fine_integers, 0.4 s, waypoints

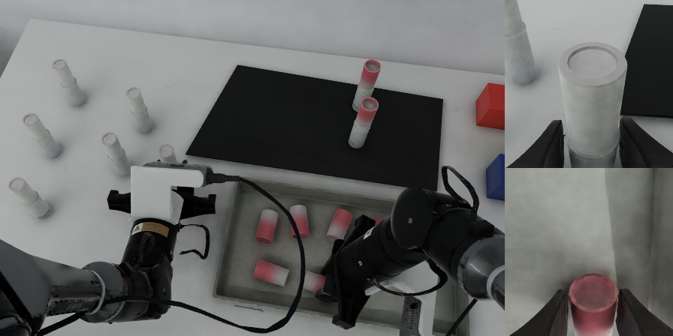R 284 -82 24, -8 33 -94, -98 15 14, 27. L 407 162 36, 91 11 -39, 12 -99 0, 31. Camera 91 -12 681, 47 8 -88, 17 -99 0
28356,-8201,2445,-18985,22550,4670,2673,40670,16196,3603,-25644,-1528,-16914,3051

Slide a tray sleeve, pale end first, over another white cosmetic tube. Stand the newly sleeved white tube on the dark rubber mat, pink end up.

28466,-8002,5998,-19925,21265,3686,1580,40647,16171,5376,-25586,-1527,-16962,1088
